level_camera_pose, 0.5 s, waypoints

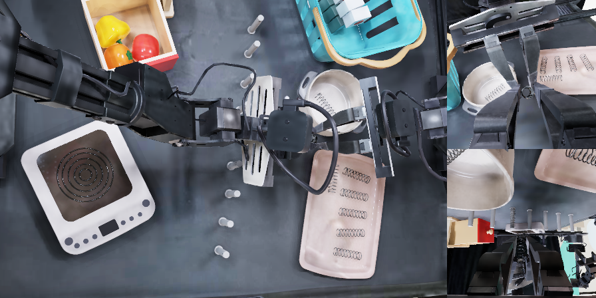R 293 619 87, -83 55 -11, 14 0 -99, 13. L 267 590 84, 94 34 0, -5 14 -99, 14. Camera 715, 22 97 10, 98 -22 0
R573655272417555489514500401013 L567648271594534500495514401014

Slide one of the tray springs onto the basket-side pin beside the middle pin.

R573655272417555489514500401025 L567647271594533500495513401000
